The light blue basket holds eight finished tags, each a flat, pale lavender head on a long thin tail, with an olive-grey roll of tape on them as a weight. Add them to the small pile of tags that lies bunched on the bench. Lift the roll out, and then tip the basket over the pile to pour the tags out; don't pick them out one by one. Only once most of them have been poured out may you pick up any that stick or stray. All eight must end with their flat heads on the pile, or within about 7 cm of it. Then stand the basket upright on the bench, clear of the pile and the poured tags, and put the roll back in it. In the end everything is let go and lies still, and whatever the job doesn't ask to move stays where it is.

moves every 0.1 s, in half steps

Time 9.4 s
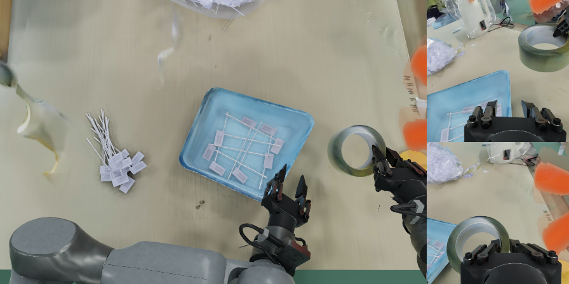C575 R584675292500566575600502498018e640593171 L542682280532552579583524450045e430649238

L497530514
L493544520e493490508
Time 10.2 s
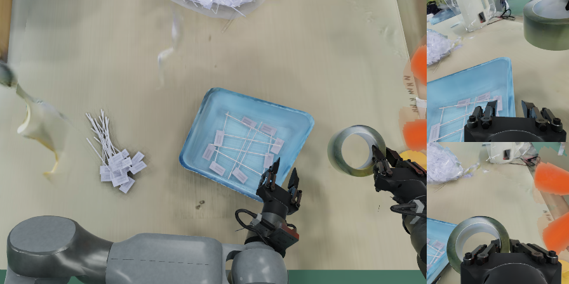C575 R584675292500566575600502498018e640593171 L541695287532552579583525450045e429648239

L496510502500498500460
L496506502500498500460
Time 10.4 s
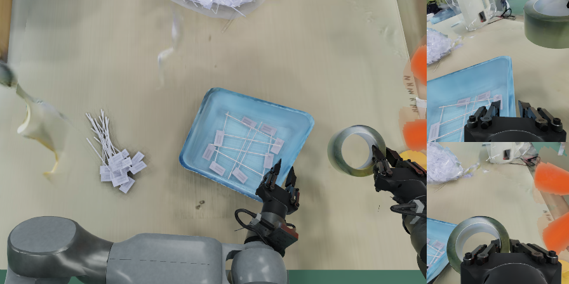C575 R584675292500566575600502498018e640593171 L541696287532552579583524450033e429649239

L498502500500500500468
L500502500500500500488
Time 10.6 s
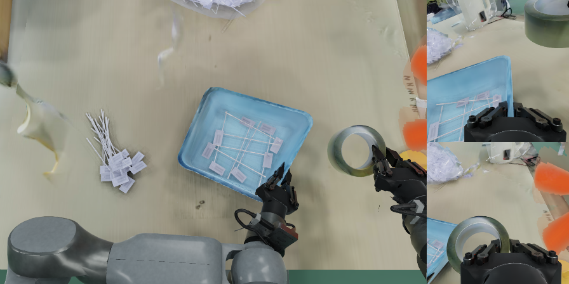C575 R584675292500566575600502498018e640593171 L541696287532552579583525451011e429649238

L500502500500500500491
L498502500500500500491
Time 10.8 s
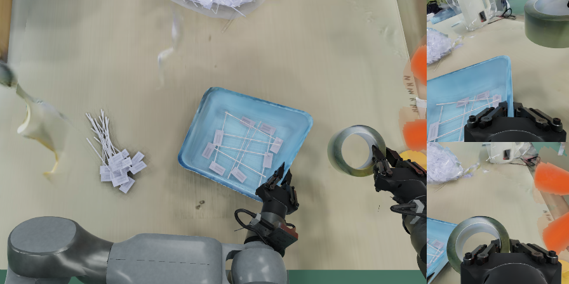C575 R584675292500566575600502498018e640593171 L541696287532552579583524451011e429649238

L498502500500500500491
L498492500
L498482500
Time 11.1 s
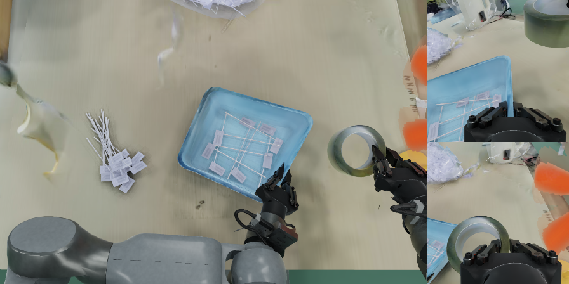C575 R584675292500566575600502498018e640593171 L541696286532552579583525450011e429649239

L500460502
L502440506
